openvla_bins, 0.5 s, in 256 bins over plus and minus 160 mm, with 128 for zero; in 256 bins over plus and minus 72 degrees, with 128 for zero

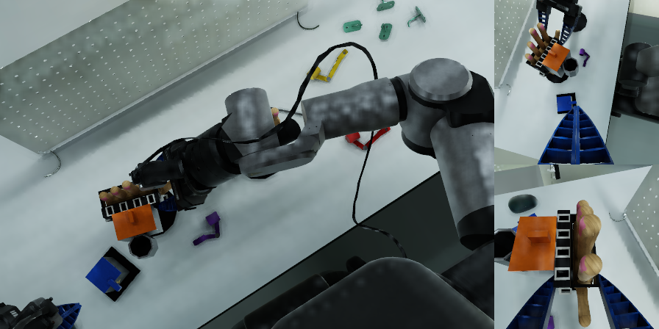R -171 48 894, -66 33 68, -28 -94 18, 54. L -263 221 704, 39 -24 89, 73 67 -14, 0. Camera 1055, 0 -20 -98

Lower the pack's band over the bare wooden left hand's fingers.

128 129 133 128 128 128 32 128 128 128 128 128 128 0
